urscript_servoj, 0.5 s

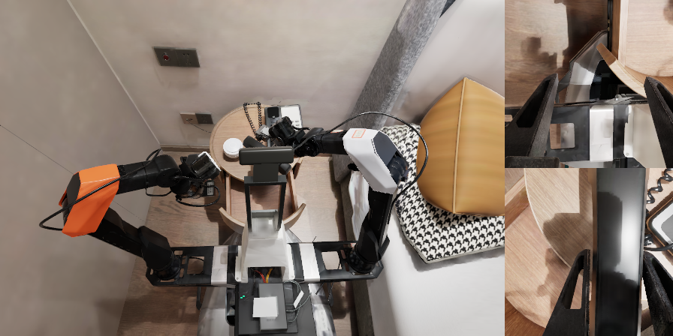R joints 48 102 -77 20 -9 -6, 317 -31 240, 39 40 -83, 74 -67 3, 37. L joints -60 77 -59 51 21 -55, 173 188 258, 27 -10 -96, -2 -99 10, 67. Camera -133 28 992, 47 0 -88, -3 -100 -2
servoj([0.8456, 1.7847, -1.3366, 0.3502, -0.1560, -0.1058]) # right
rq_move(161) # right
servoj([-1.0425, 1.3396, -1.0371, 0.8975, 0.3713, -0.9625]) # left
rq_move(87) # left

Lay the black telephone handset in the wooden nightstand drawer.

servoj([0.9218, 1.7330, -1.1433, 0.2848, -0.0018, -0.3554]) # right
rq_move(255) # right
servoj([-0.8624, 1.2046, -0.9446, 0.7475, 0.3243, -0.5638]) # left
rq_move(57) # left
